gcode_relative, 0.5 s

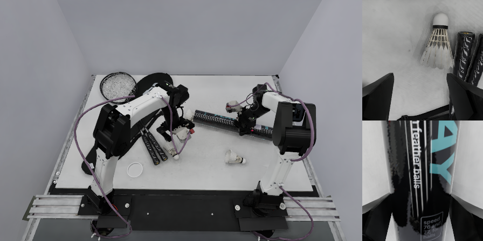R 366 -296 29, 11 42 -90, 97 -25 0, 68. L 283 33 96, -32 -24 -92, -58 81 -1, 75. Camera -163 -7 854, 57 1 -82, 1 -100 -1

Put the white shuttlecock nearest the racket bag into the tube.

T1 G91 G1 X0.0 Y0.0 Z0.0 A0.0 B0.0 C0.0 S39.9
T2 G91 G1 X-6.7 Y-0.8 Z0.8 A0.6 B0.4 C-1.5 S76.0
